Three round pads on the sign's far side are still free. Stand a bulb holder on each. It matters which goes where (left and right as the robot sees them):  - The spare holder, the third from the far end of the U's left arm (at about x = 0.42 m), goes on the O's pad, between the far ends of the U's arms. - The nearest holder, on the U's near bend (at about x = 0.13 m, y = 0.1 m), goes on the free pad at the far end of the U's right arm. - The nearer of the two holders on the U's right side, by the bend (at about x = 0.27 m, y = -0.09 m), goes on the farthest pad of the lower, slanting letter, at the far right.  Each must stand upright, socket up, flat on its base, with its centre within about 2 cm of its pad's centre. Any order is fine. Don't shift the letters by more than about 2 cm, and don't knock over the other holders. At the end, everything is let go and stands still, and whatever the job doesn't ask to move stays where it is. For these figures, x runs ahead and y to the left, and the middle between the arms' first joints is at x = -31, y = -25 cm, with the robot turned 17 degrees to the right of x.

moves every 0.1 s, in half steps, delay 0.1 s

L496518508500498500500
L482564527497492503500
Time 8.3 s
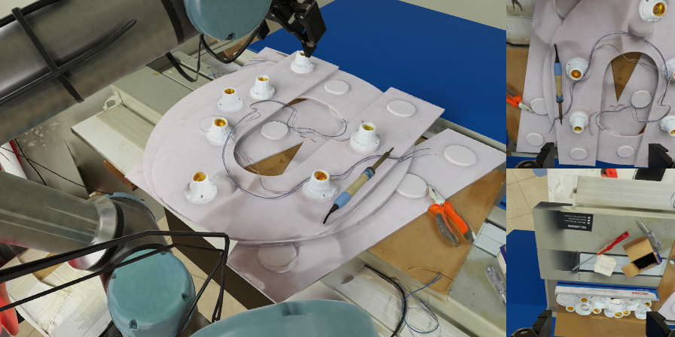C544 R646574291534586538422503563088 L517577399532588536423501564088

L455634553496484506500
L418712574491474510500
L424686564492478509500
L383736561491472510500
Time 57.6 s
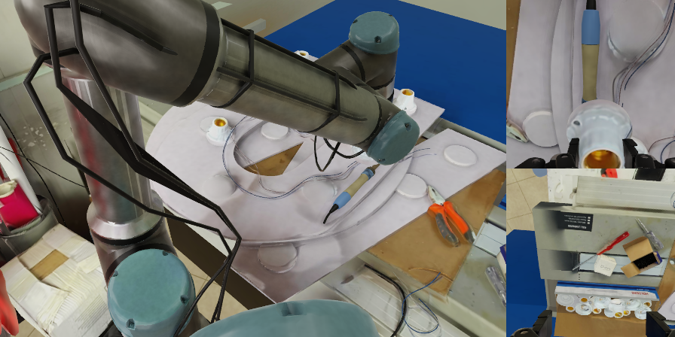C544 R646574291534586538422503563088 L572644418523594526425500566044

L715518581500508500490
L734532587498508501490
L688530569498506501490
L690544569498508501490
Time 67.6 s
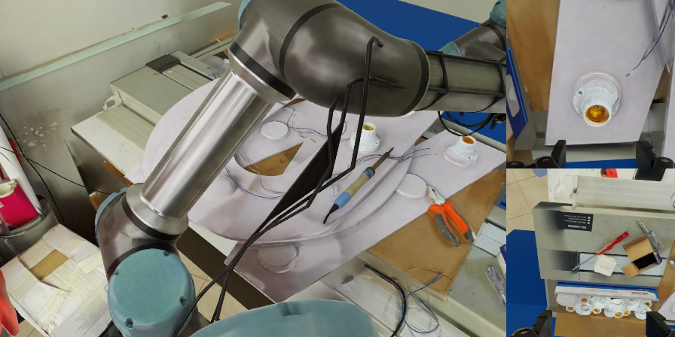C544 R646574291534586538422503563088 L640648443525594523431500573069

done
